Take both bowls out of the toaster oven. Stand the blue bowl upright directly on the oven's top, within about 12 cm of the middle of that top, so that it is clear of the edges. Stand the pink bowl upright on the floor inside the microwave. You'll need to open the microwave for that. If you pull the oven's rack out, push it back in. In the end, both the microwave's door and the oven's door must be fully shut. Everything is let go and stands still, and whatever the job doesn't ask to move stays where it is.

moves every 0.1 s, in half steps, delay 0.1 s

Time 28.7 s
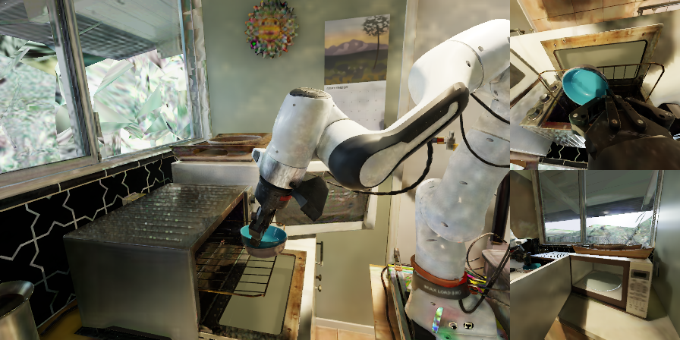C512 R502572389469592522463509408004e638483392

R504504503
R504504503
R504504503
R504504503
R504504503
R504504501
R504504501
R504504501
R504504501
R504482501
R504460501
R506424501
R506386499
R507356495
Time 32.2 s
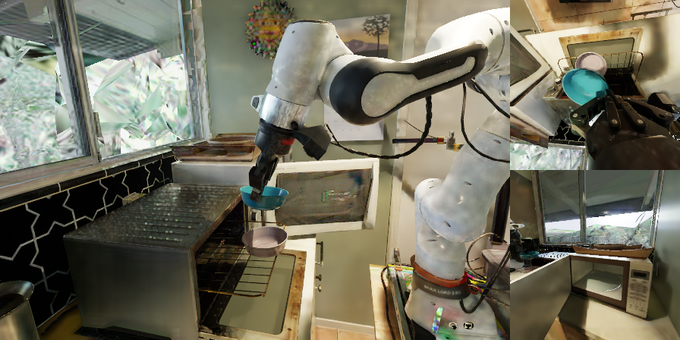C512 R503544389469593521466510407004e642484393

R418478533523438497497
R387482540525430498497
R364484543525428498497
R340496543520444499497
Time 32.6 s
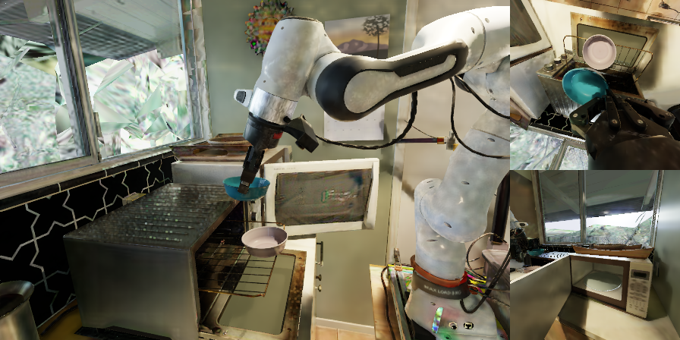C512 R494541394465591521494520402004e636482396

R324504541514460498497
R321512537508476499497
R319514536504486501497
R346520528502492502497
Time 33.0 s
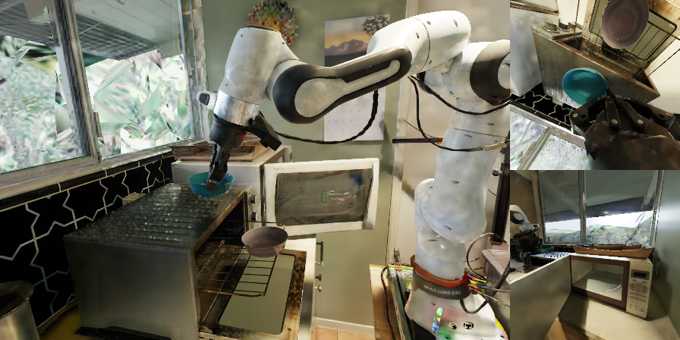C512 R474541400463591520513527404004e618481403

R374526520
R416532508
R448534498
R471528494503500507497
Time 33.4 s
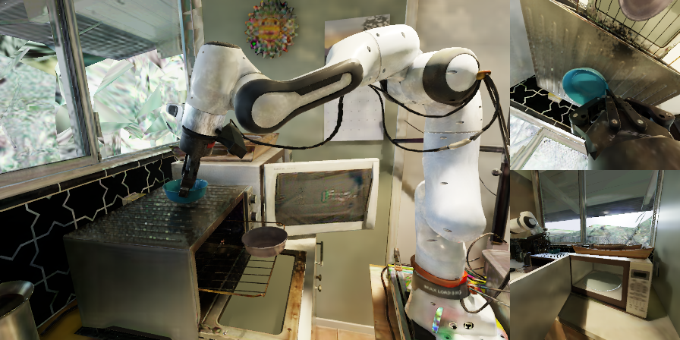C512 R458547405464591519516526405004e601483409

R481522491503500507497
R487512490503502508497
R491508493503502507497
R493508493501502506524
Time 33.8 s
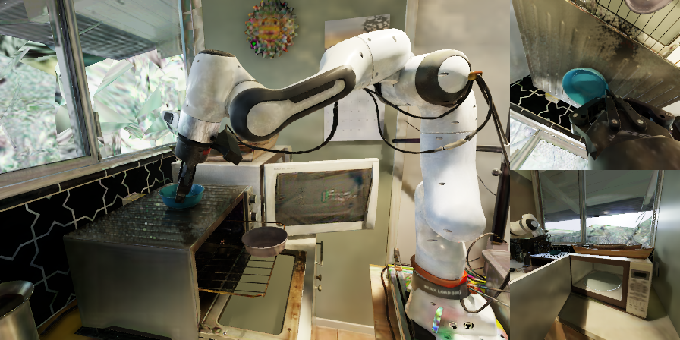C512 R456550405464591519516526405004e599484410

R493508493501502506524
R493506493501502506521
R493506493501502506512
R495504495
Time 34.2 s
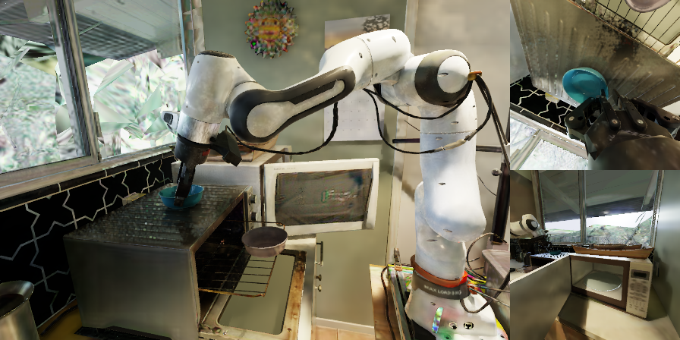C512 R456550404463591519516526405026e598484410

R498504498
hold
hold
R501498504
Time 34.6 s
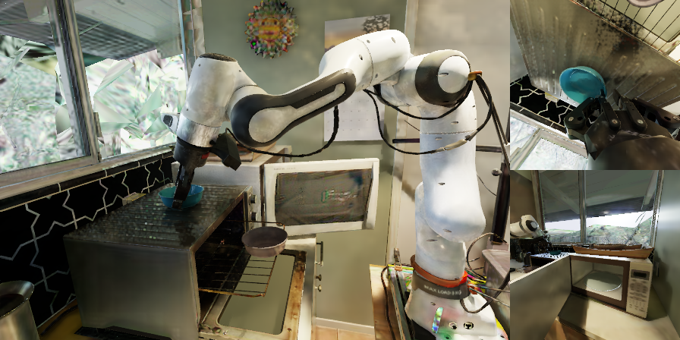C512 R455551403462590520515527405027e598484410

R502496502
R502496500
R502496500
R502496500
R504496501
R504496501
R502496500
hold
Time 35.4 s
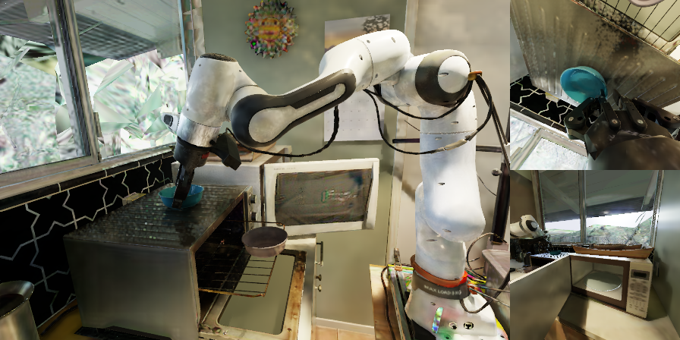C512 R455551404461590520515527405027e598484410

hold
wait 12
R506474499
R511446496
R530430488
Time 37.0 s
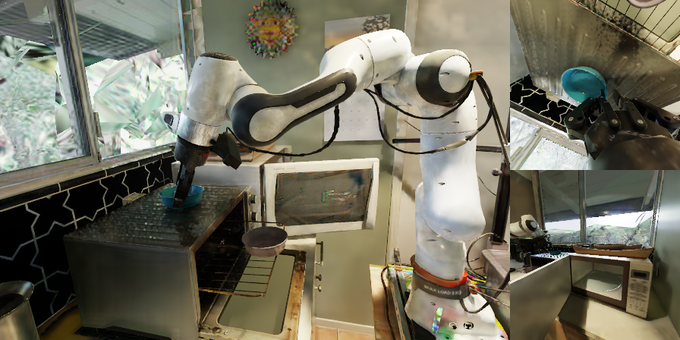C512 R455550404462590520514528405027e599484409

R546422478
R589444460
R625468449
R658496442500498502500
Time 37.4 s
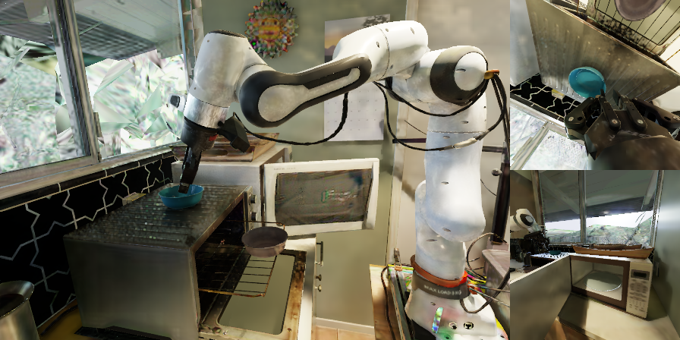C512 R462541401461590521514528405027e607482406

R680510445501500504500
R683534452503508523500
R674550459504518541500
R645572473505528561500
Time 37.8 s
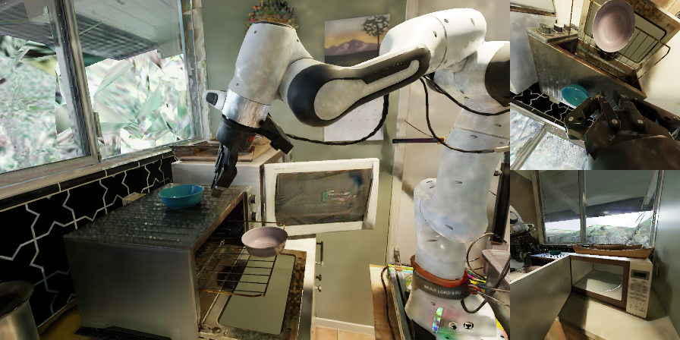C512 R484542391460589522513529405027e628481398

R624586484505534574500
R600588496507536578505
R582584508509538578505
R558560517509532566500
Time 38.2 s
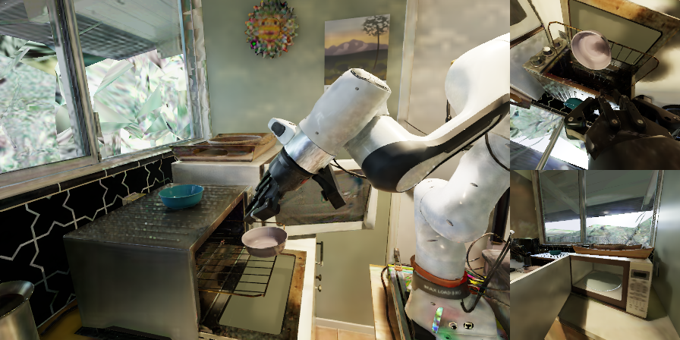C512 R501555385438573530489530405031e654490386

R540536520510526556500
R520504517506516539500
R505484509504508527500
R494476499500502516500
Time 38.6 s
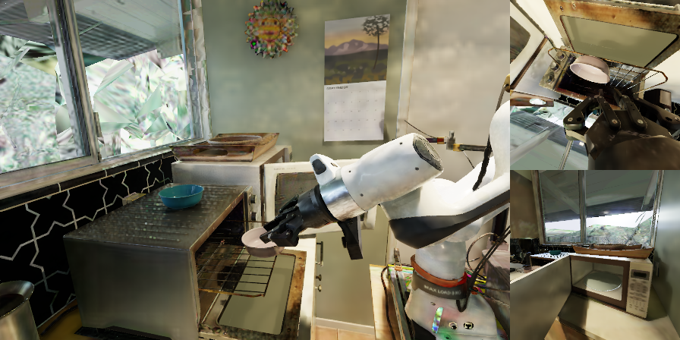C512 R508565387429556542470530409032e667503371

R489478490499498510500
R486484486497498508500
R486488486497498508500
R488490486497498506500
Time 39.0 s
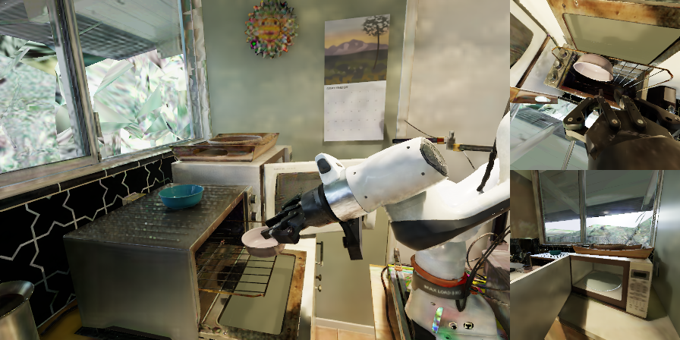C512 R508563388427553543468530410032e669506369

R492492489
R495494491
R497494493
R499496496
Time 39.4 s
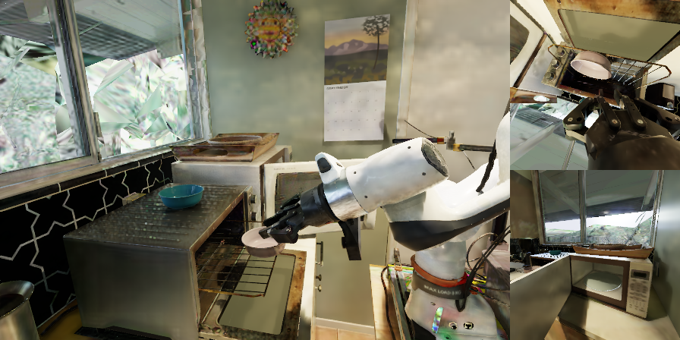C512 R507562387426552542468528409032e668506368

hold
hold
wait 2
R493522509
R486542514
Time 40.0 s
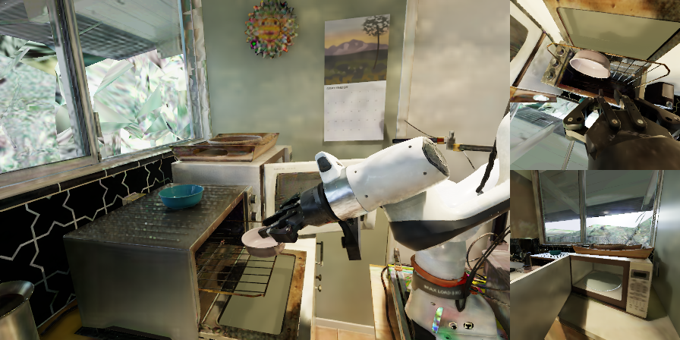C512 R507562387425552542468528409032e668507367

R479560519
R477570521
R479570519
R484564514
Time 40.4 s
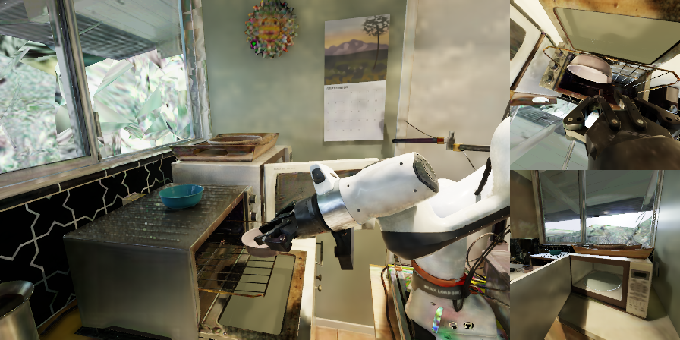C512 R504568389426550544467529410032e663507362

R487556506
R492550503
R496538499
R498524498
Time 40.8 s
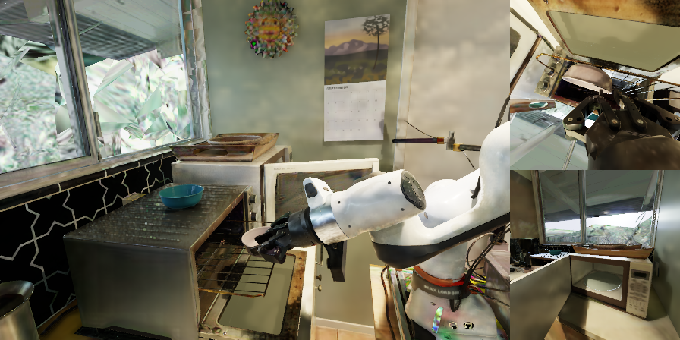C512 R502575391426551544467529410032e657508357

R501516496496496497468
R503510494496496499468
R503510494496496499471
R503510496496496497481
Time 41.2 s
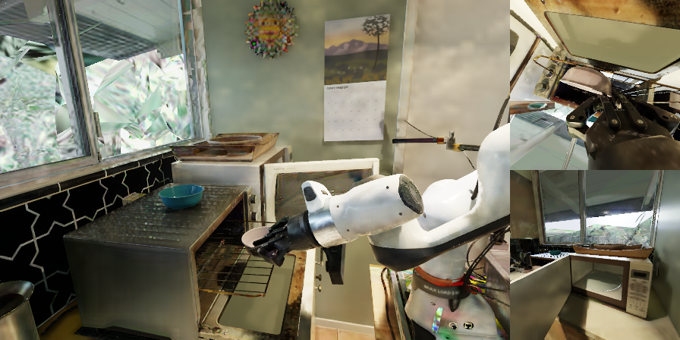C512 R501576391426550544467529410014e656508356

R504510499496498497491
R504510499496498497494
R504510499496500497494
R504510501496500497494
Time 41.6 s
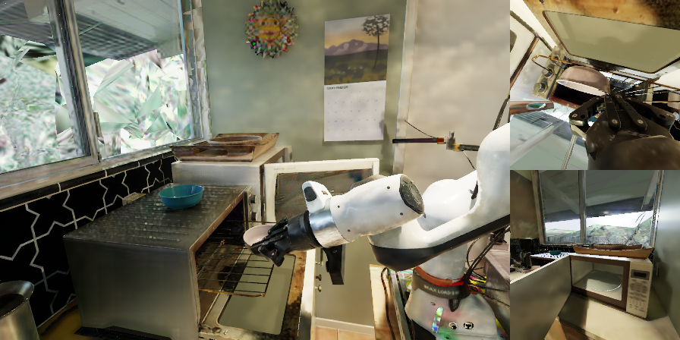C512 R501576391425550543468529410006e656508356

R504510501
R504510501
R504510499
R504510499
R504510499
R504510501
R504510501
R504510501
R504510501
R504510501
R504510501
R504510501
R506488501
R508468503
R512426504
R515390506
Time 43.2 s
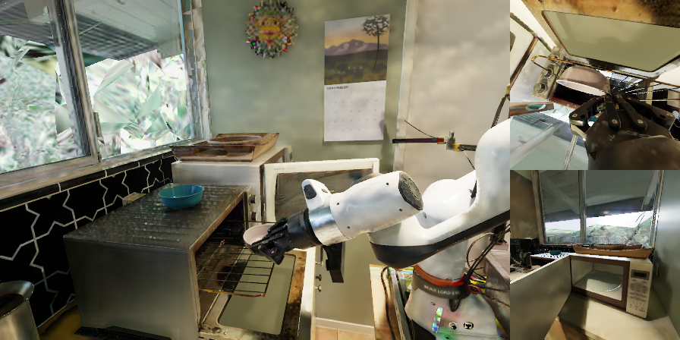C512 R501575391425551542467527409006e656507358

R515376506
R514374502
R510398499505500497494
R508418501507500497494
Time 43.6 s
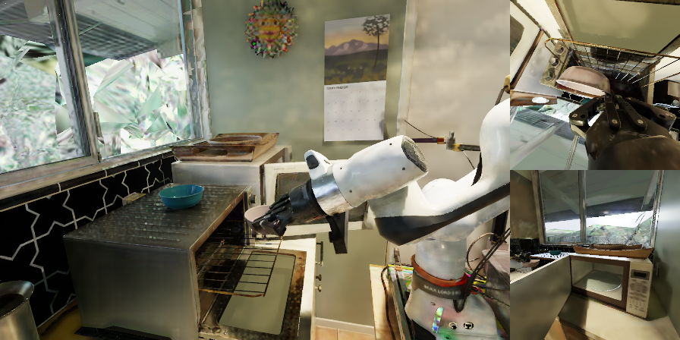C512 R503560392425552541468525409006e663504367

R508444501507500497494
R508462503507500497494
R508472501507502497494
R508474501507502497494
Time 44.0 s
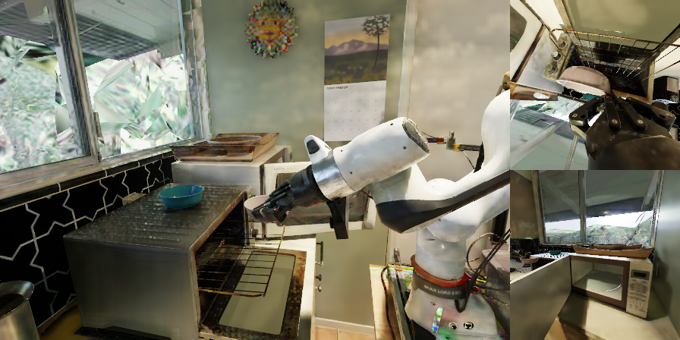C512 R503555392425552540468525409006e665502370

R508476499507502497494
R506474499507500497494
R506476499
R506482501
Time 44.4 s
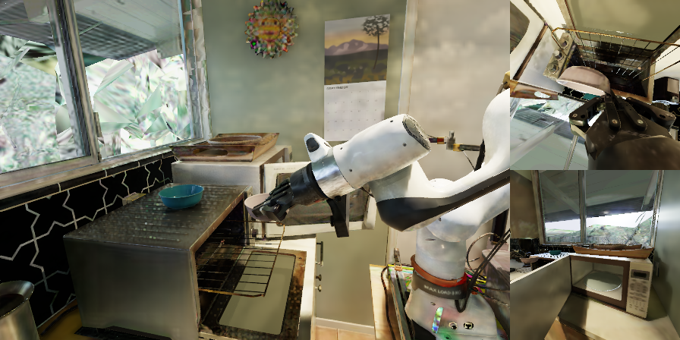C512 R503553392425552541468527409006e665503370

R506492503
R504498503
hold
R502504502
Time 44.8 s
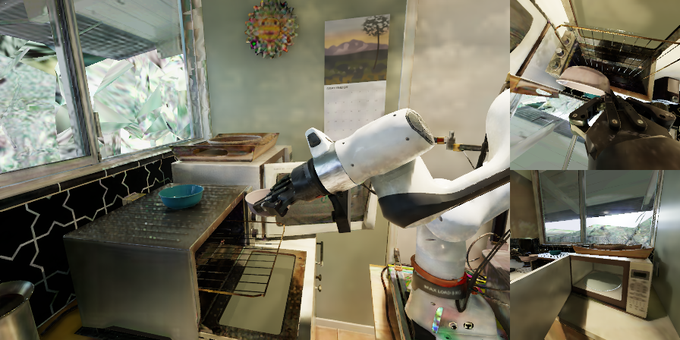C512 R504551392426552542469528409006e666503371

R500504502
R500504502
R500504502
R500504502
R500504502
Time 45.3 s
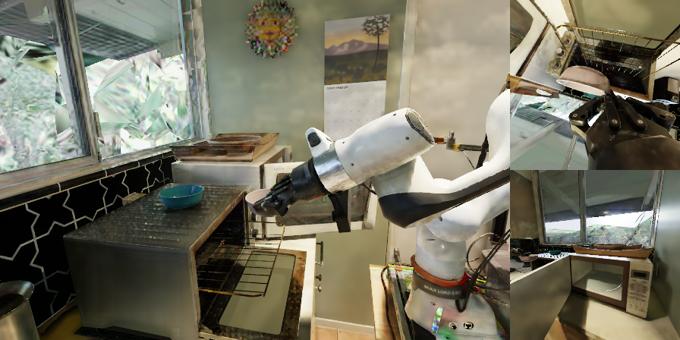C512 R504551392426552542468528409006e666503371

R500504500
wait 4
R499486522500502502494
R497474546502504502494
R496446594501508504494
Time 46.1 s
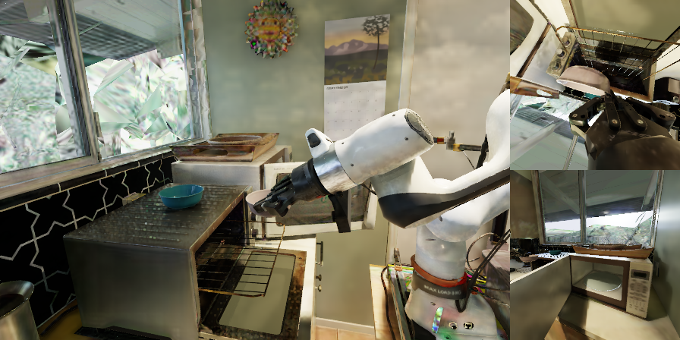C512 R504551393426552542468528410006e666503371

R497424633501510504494
R501410658501512506494
R506406667503510507494
R519410664505508507494
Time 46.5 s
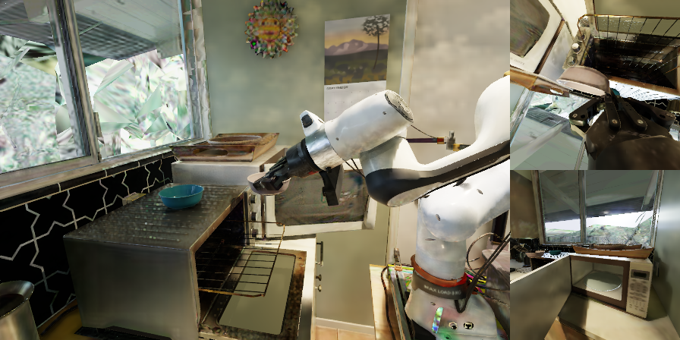C512 R504541411428552546462527411006e666502372

R529414664505504505494
R545422660
R558428658
R571436652504496503494
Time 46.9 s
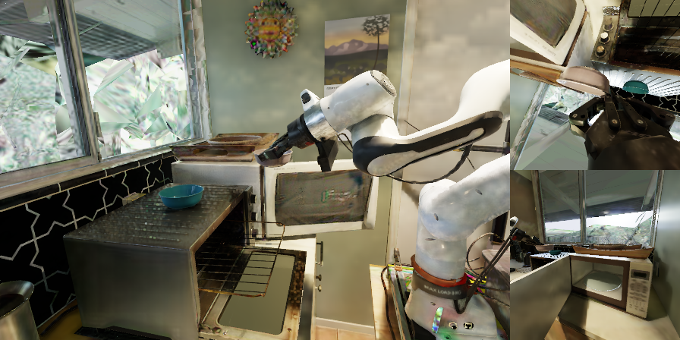C512 R509528437429550550458527413006e667500376

R578442645502492502494
R582452643502490500494
R584460644502488500494
R580476647502486498494
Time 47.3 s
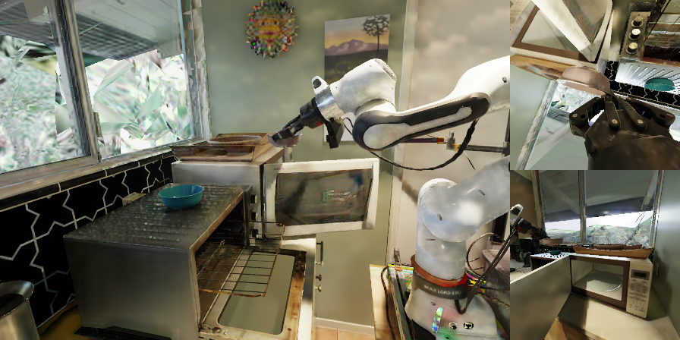C512 R521519461428548549459527413006e673501384

R575486652502486498494
R566504657500484498494
R557518662500482498494
R549536665501480496494
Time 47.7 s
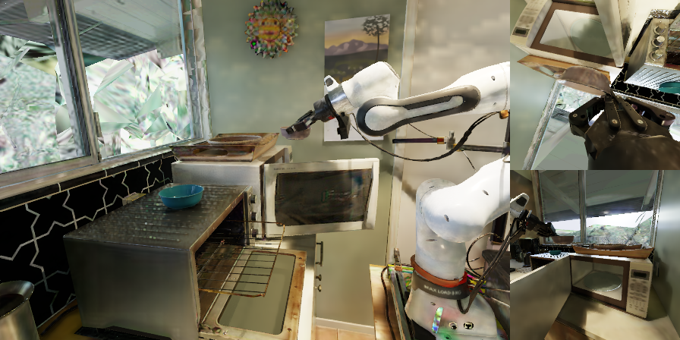C512 R534517485424548545464526411006e680503396

R540548668503478496494
R532566666503474496494
R529580664503472494494
R521604647503464494494
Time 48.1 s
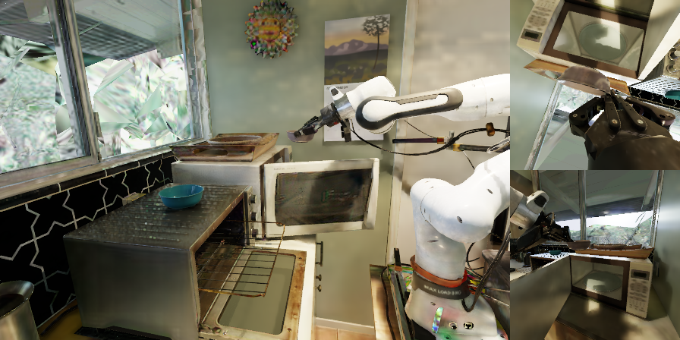C512 R544524508419547536473526407006e685507414

R518620628503456494494
R512638595503448496494
R508648570502440498494
R501658549500436500494
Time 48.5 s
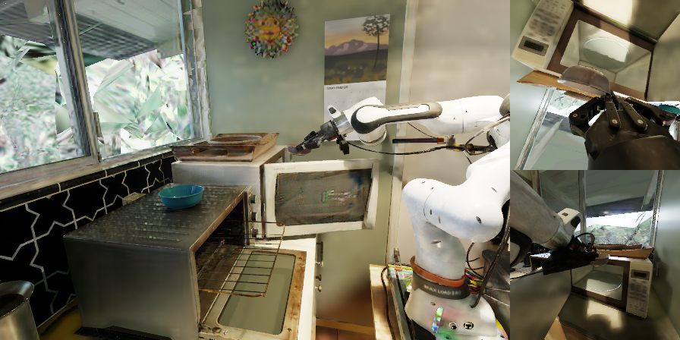C512 R548542527415549521492527404006e688517435

R497662536500434502494
R473656530499440504494
R451650529501448504494
R420628525502460502494
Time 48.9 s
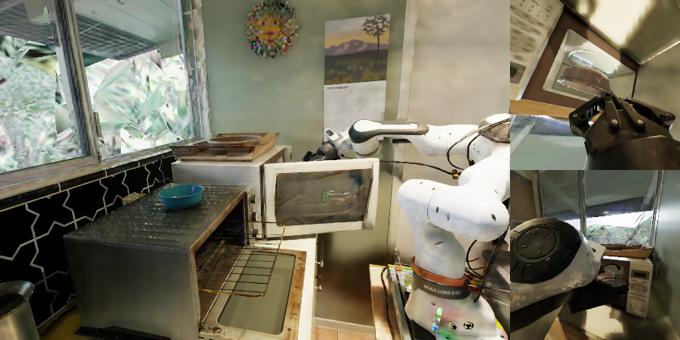C512 R549566532413549495521527406006e689535452

R396610521502470500494
R376588516503482496494
R370574515503490494494
R370566517503496494494
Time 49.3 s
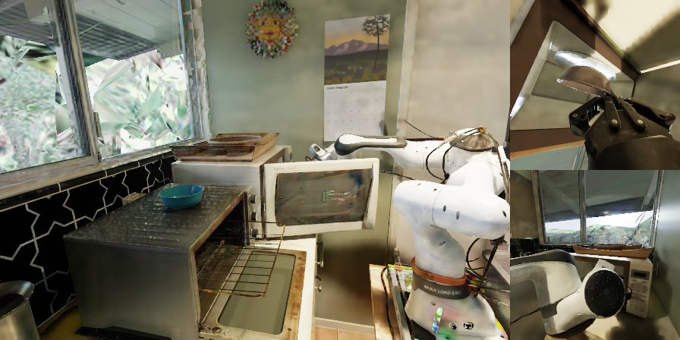C512 R534581533413546481534527410006e681545467

R372562520505500495494
R392560523503502494494
R410556523503504494494
R431554526503504494494
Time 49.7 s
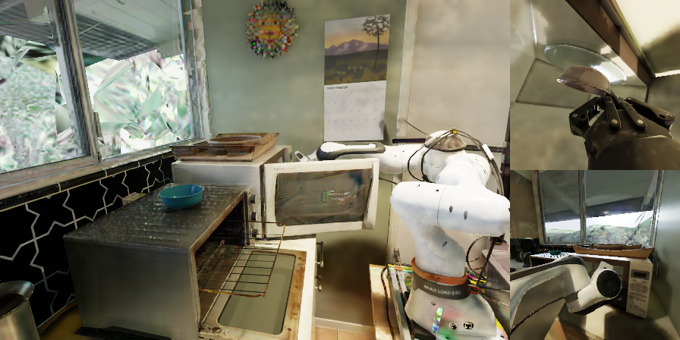C512 R516588533414546479536527411006e668548478

R446550526503504494494
R466548523503504494494e460508523
R479544521503504494494e471506516
R488534516503504496494
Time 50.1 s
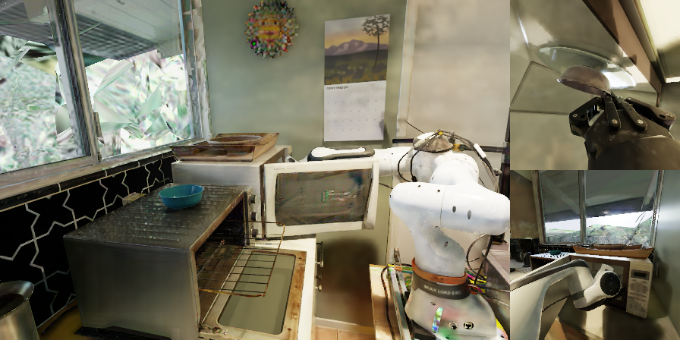C512 R509593534414547479536527411006e662549482

R492524515505504497494
R492516513505502497524
R492512511505502497524
R492512511505502497523
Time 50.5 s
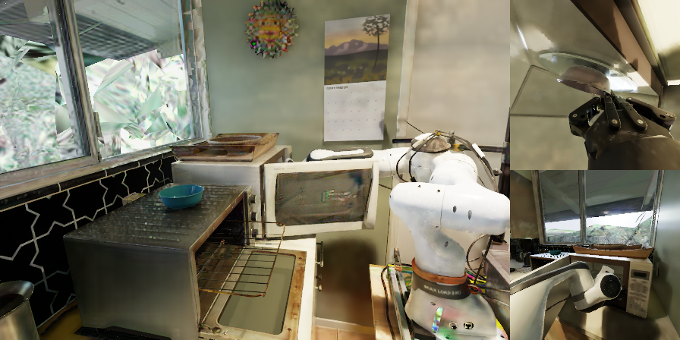C512 R509596535414547479536526410012e661550483

R492512511505502497513
R493514509
R493512507
R495508503
